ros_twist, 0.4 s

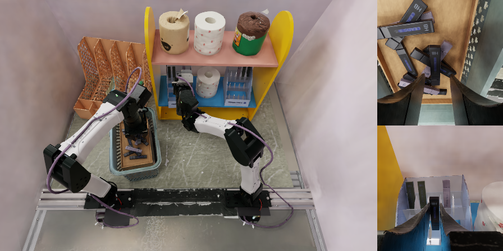R 478 -2 272, 98 6 18, 7 -100 -5, 13. L 218 170 188, 19 2 -98, 18 -98 2, 36. Camera -178 -8 951, 51 -3 -86, -1 -100 3

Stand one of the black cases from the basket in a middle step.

right_twist: {linear: {x: 0.001, y: 0.001, z: -0.002}, angular: {x: -0.01, y: 0.01, z: 0.00}}
right_gripper: {position: 0.000}
left_twist: {linear: {x: -0.001, y: -0.001, z: -0.001}, angular: {x: 0.00, y: 0.00, z: 0.00}}
left_gripper: {position: 0.035}
